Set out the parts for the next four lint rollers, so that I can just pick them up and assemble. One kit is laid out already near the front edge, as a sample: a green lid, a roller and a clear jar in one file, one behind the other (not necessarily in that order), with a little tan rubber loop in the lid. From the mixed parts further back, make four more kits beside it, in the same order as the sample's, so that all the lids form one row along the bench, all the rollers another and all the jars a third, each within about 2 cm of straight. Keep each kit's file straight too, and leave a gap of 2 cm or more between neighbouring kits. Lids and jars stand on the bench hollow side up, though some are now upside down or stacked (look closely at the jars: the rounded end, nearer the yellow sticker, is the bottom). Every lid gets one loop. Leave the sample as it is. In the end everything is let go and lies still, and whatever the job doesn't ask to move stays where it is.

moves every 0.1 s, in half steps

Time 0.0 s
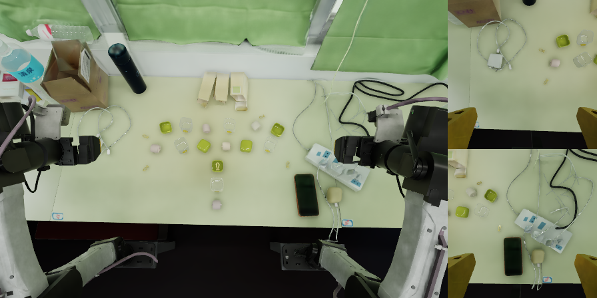C572 R588651298502589546600498501094 L407645300497589545600502502094

L514520518498512502500
L528542534496524503500
L524538531496524503500
L528544534493530505493
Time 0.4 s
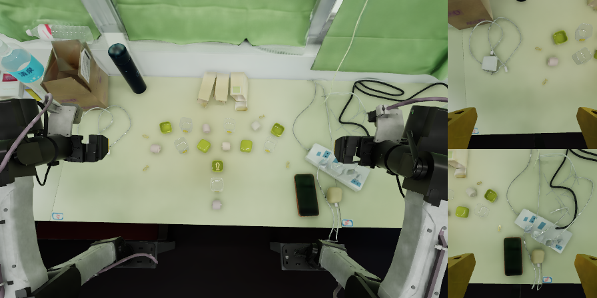C572 R588651298502589546600498501094 L410651303500590543600503494092

L535544543495536505493
L534540536496534503500
L537546539494538503500
L541548543496542503500
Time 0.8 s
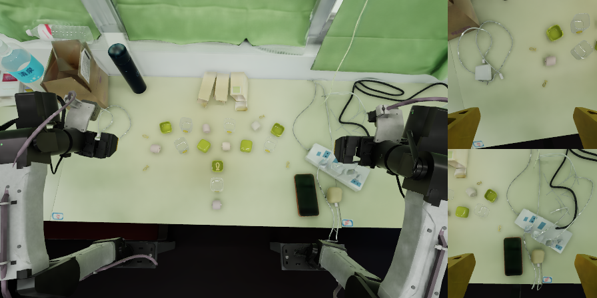C572 R588651298502589546600498501094 L414658309504592539597506478088

L540540537498538502500
L540548537494540503492
L543548544496544503492
L539540539496538501500
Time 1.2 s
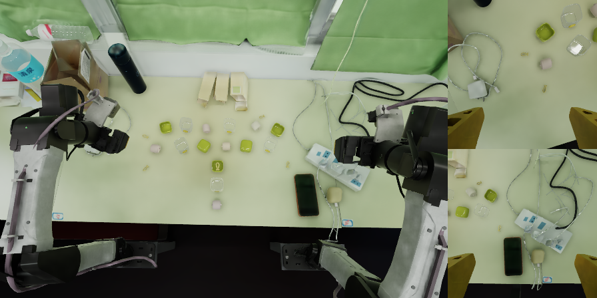C572 R588651298502589546600498501094 L419666316508594534592507460080

L541542541496540501500
L544540550500544502500
L541528543502538502500
L541530545500540502493
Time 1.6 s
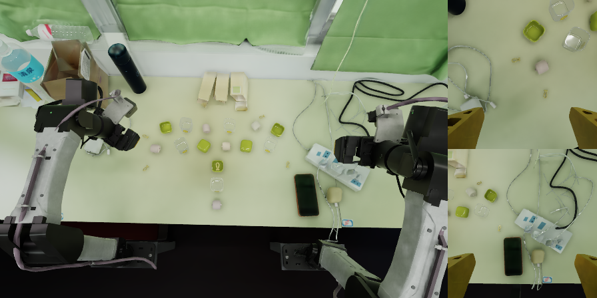C572 R588651298502589546600498501094 L424675321511596527583506444078

L544528552502542502493
L540520551504538500500
L544526552502540500500
L545526558504544500500
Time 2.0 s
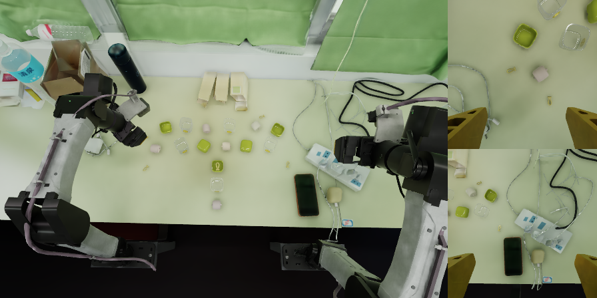C572 R588651298502589546600498501094 L428682326513597521573505432074

L542520554506538499500
L542530552502540498492
L545532556502544500492
L542524550502538498500
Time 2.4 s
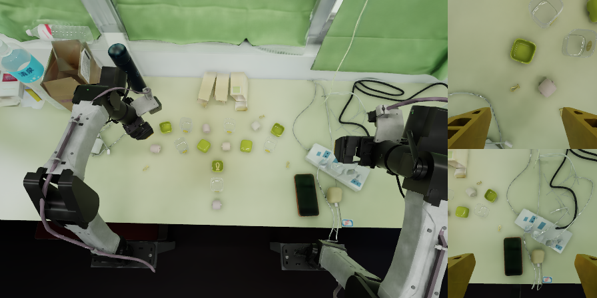C572 R588651298502589546600498501094 L433690334515598516557504418066

L543534544500542500500
L545538546498544500500
L539530543500538498500
L536536533500532498500
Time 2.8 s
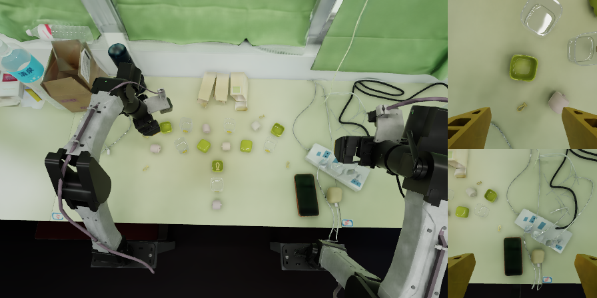C572 R588651298502589546600498501094 L437697340515598510543503410066

L531532528502526498500
L531528528502522496500
L529526528502520496500
L523516523502516496500
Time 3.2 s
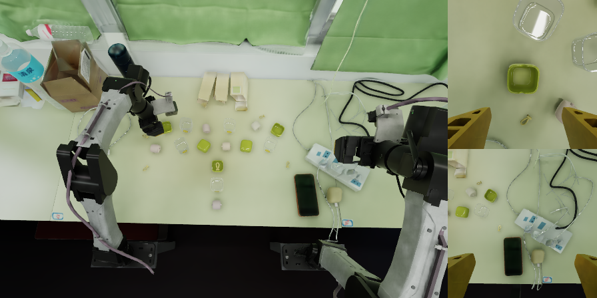C572 R588651298502589546600498501094 L440705342515599505533500406066

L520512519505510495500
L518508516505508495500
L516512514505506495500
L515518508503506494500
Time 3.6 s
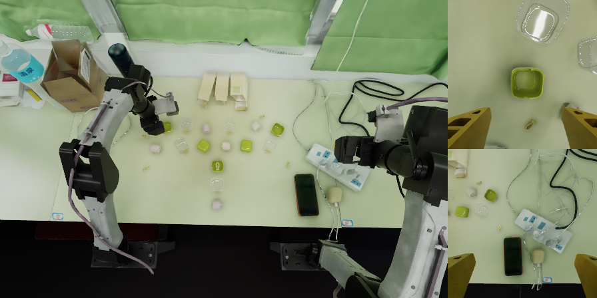C572 R588651298502589546600498501094 L440706344515599507532502405066

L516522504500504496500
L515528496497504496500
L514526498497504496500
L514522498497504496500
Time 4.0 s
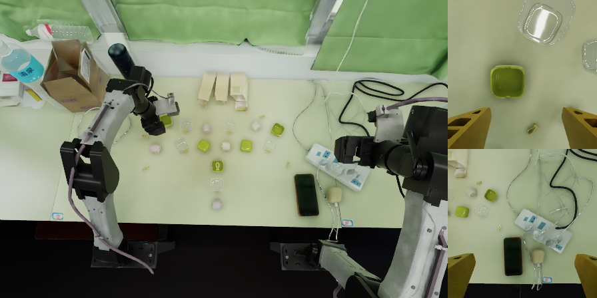C572 R588651298502589546600498501094 L440708344515599507531502405066

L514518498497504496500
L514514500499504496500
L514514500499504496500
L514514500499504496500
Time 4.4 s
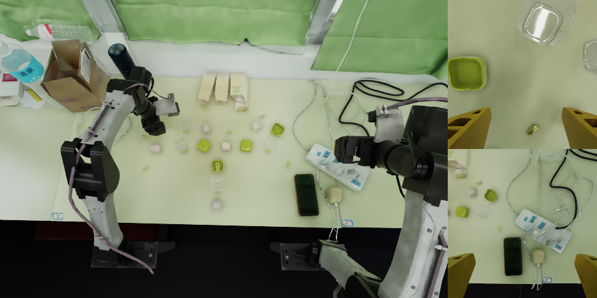C572 R588651298502589546600498501094 L440708344515599507531502405066

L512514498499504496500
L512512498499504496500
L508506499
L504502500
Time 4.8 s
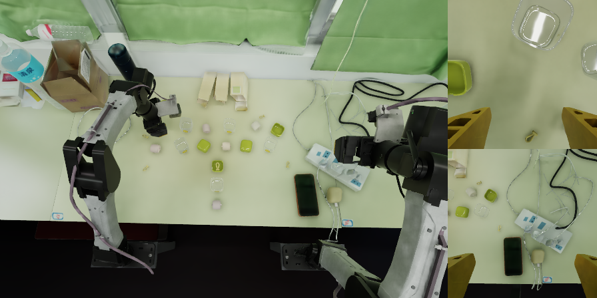C572 R588651298502589546600498501094 L442710344516598506530501405066

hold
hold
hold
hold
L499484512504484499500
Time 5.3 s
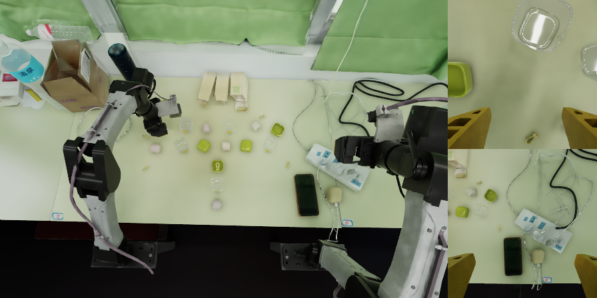C572 R588651298502589546600498501094 L442710344517598506529501404066

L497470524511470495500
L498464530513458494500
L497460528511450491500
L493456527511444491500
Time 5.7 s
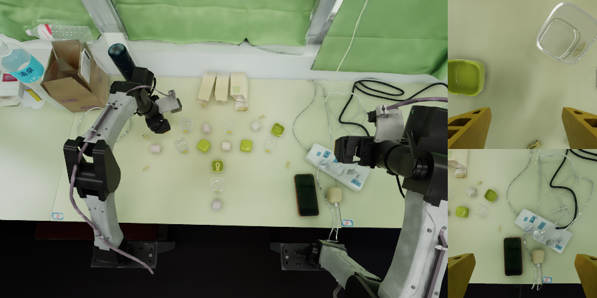C572 R588651298502589546600498501094 L443711348518598513544504410066

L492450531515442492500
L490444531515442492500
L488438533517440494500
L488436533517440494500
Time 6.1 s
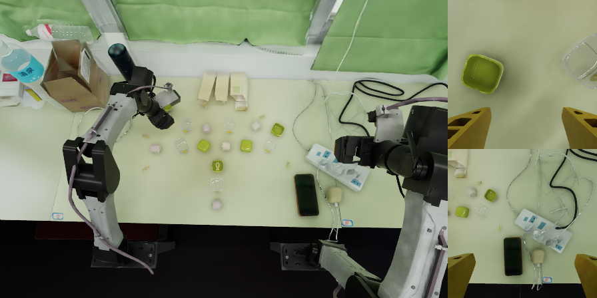C572 R588651298502589546600498501094 L443710352518596520563505422066

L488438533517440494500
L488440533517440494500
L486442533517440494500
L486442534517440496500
